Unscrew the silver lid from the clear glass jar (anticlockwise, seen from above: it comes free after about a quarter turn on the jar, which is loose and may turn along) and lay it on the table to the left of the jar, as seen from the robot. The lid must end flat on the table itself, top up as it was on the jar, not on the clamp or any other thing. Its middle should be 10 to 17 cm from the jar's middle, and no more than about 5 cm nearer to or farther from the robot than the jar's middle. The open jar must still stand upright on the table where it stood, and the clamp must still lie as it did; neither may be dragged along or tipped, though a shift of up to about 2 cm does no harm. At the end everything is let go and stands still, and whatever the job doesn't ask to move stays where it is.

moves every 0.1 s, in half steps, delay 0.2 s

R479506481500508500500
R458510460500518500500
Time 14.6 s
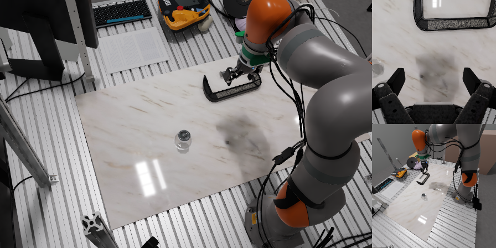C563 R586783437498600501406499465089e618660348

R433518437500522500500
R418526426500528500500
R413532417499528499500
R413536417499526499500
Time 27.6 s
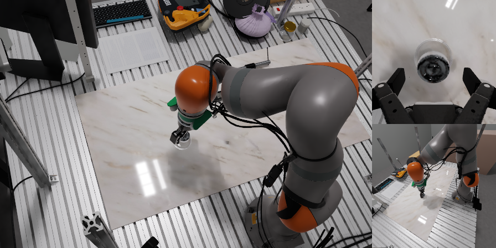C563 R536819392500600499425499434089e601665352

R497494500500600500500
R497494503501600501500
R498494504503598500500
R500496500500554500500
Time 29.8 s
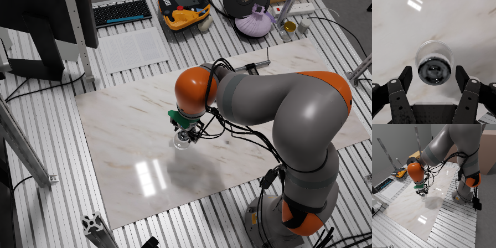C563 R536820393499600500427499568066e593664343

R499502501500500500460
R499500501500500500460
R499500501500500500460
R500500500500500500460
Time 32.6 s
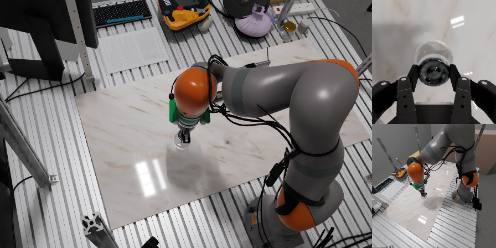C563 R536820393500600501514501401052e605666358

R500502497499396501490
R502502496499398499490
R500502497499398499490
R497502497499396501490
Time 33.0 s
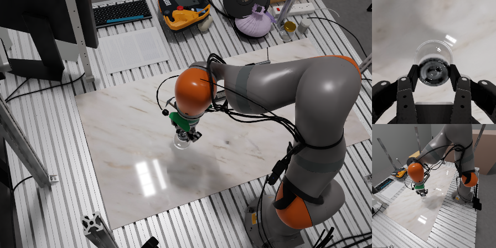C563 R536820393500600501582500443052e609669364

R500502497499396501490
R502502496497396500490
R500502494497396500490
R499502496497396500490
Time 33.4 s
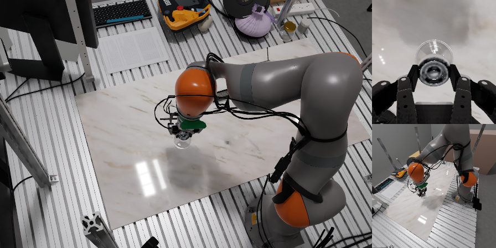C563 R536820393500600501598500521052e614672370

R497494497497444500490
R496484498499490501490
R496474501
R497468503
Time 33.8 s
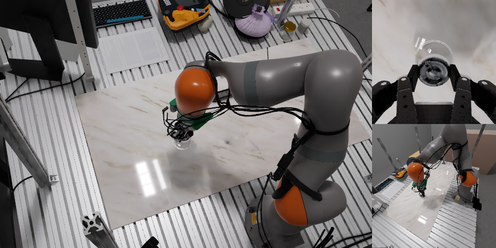C563 R536820393500600500572500569052e618675376

R497476503
R498488504
R499496501
hold
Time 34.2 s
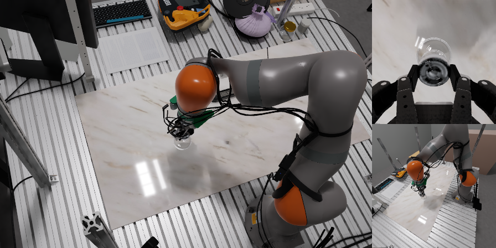C563 R536815393500600500572500569052e619674374

hold
R479496486
R457492472
R431496452
R417500443
R415518440
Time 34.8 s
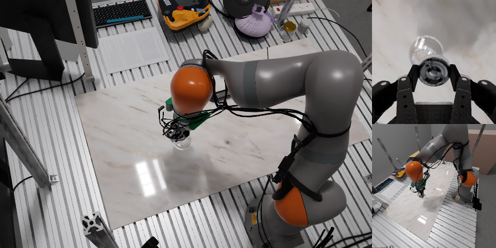C563 R530814389500600500573500569052e615675375

R417534443
R437564452
R451586461
R478578477
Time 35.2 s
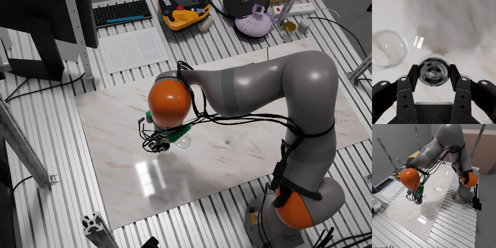C563 R514819379500600501573500569052e602679376

R492560488
R499530499
R501512499
hold
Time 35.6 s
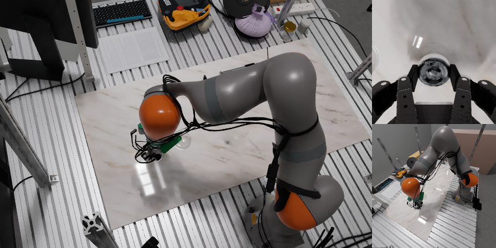C563 R510832375500600500572500569052e593686379

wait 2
R500510500
R500518500
R501518499
R500516497
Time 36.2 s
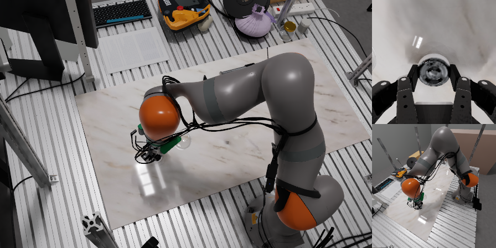C563 R509833375500600500572500569052e592687380

R500512497
R501510499
R500506500
R500504500
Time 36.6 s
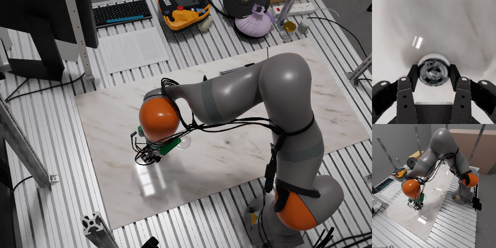C563 R509836375500600500572500569052e591688380

hold
hold
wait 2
R500500500500500500516
R500500500500500500516
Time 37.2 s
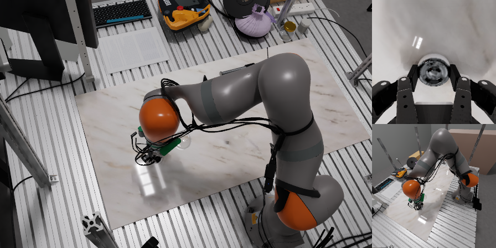C563 R510837375500600500572500569052e591688381

R500500500500500500516
R500500500500500500510
hold
hold
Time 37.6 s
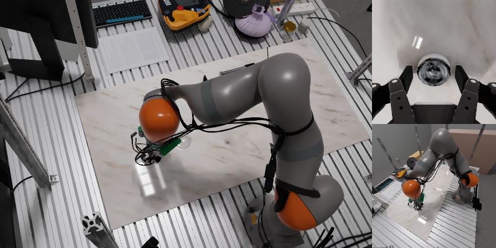C563 R510837375500600500572500569068e591688380

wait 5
R500480500
R500460500
R497426503
R496406504
R494394505
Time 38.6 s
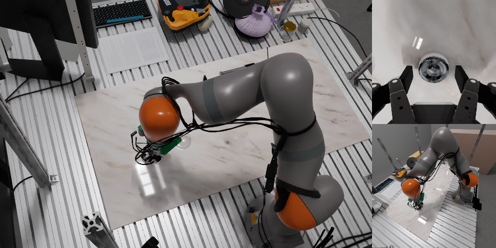C563 R510832374501600500572500569068e593686379

R494394505
R494414505
R494436505
R500466503
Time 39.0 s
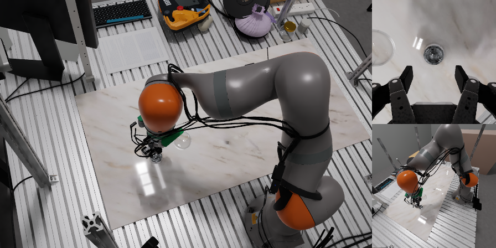C563 R510813374501600500572500569068e599679375

R498486504
hold
hold
hold
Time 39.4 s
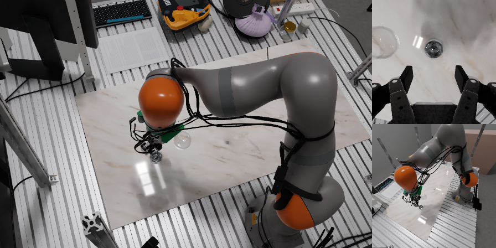C563 R509807375500600500572500569068e601677373

hold
hold
hold
hold
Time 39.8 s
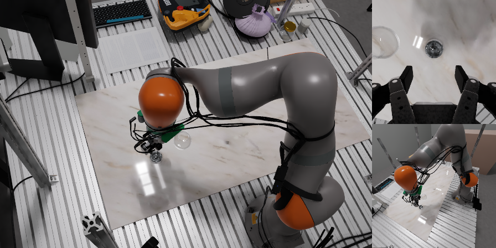C563 R509807375500600500572500569068e601677373

hold
hold
hold
hold
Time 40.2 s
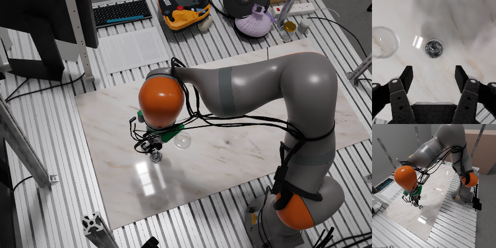C563 R509807375500600500572500569068e601677373

hold
hold
hold
hold
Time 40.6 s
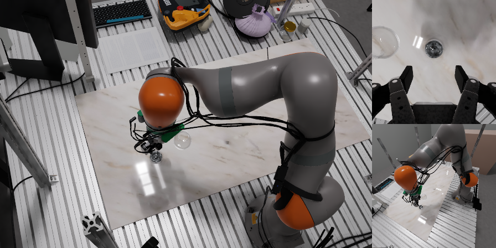C563 R509807375500600500572500569068e601677373

done
